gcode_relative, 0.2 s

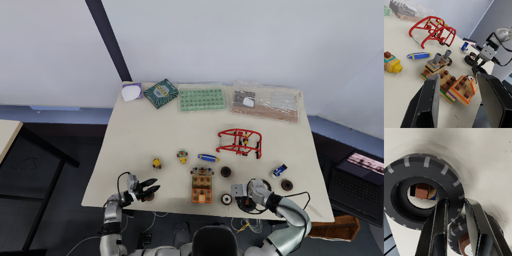R 257 -190 44, 2 -1 -100, 100 4 2, 16. L 259 220 175, 48 -88 -7, -75 -45 49, 36. Camera 71 60 1021, 48 2 -88, 4 -100 0

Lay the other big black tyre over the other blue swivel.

T1 G91 G1 X0.4 Y0.2 Z-4.3 A0.0 B0.0 C0.0 S0.0
T2 G91 G1 X0.0 Y0.0 Z0.0 A0.0 B0.0 C0.0 S36.2
